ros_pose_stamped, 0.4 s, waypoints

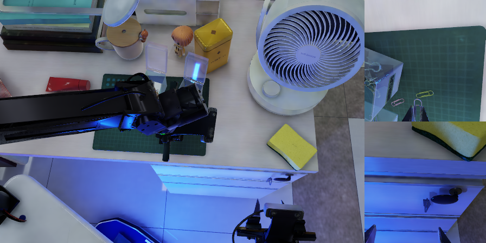R 367 -227 -13, 74 45 -50, 51 -86 -2, 53. L 388 55 69, 31 2 -95, -86 -43 -29, 6. Camera 219 -117 735, 26 23 -94, 57 -82 -5
right_pose: {position: {x: 0.3668, y: -0.2267, z: -0.0129}, orientation: {x: -0.835, y: -0.226, z: -0.482, w: 0.140}}
right_gripper: {position: 0.0528}
left_pose: {position: {x: 0.3881, y: 0.0551, z: 0.0686}, orientation: {x: -0.835, y: 0.528, z: -0.127, w: 0.094}}
left_gripper: {position: 0.0062}

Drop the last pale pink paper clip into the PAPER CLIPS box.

right_pose: {position: {x: 0.3670, y: -0.2269, z: -0.0133}, orientation: {x: -0.834, y: -0.227, z: -0.484, w: 0.138}}
right_gripper: {position: 0.0525}
left_pose: {position: {x: 0.4146, y: 0.1588, z: 0.1206}, orientation: {x: -0.840, y: 0.502, z: -0.142, w: 0.149}}
left_gripper: {position: 0.0000}
